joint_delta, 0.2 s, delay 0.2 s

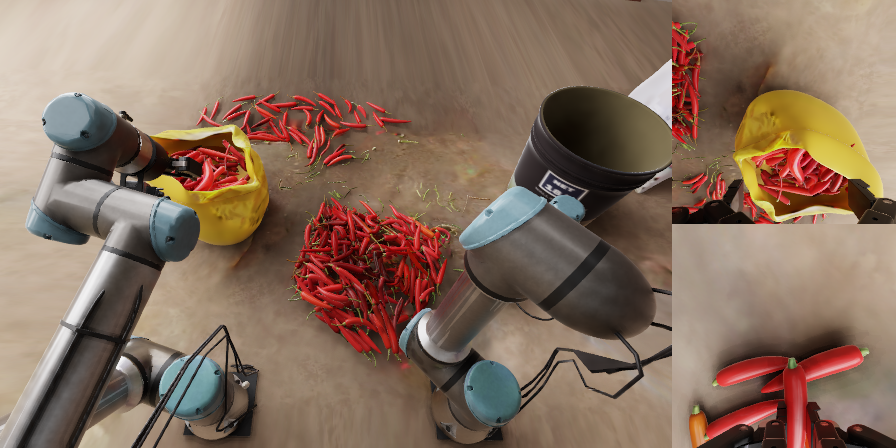R joints 42 -86 133 -137 -90 -82, 367 -503 39, 0 1 -100, -56 83 1, 18. L joints 73 -127 112 -103 -82 -15, 371 367 422, 48 0 -88, 0 100 0, 87. Camera -157 36 1031, 56 -2 -83, 1 -100 3

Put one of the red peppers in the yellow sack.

R500396421681500500500
